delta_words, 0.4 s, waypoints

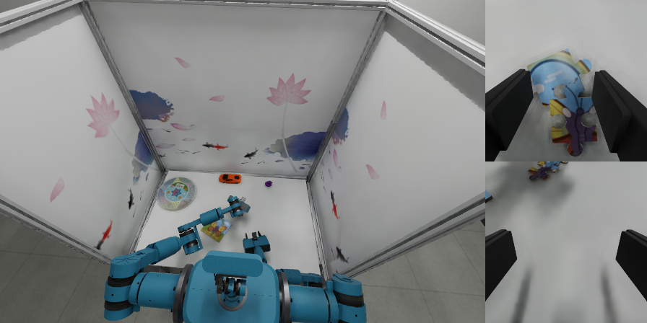R 80 1235 452, -13 63 77, 99 -1 17, 72. L 14 1260 661, 18 92 35, 86 2 -51, 44. Camera 1294, 1 76 65, 100 -1 0

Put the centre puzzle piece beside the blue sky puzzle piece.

R right 0 L right 4 down 7 near 1 tipaway 0 close 1
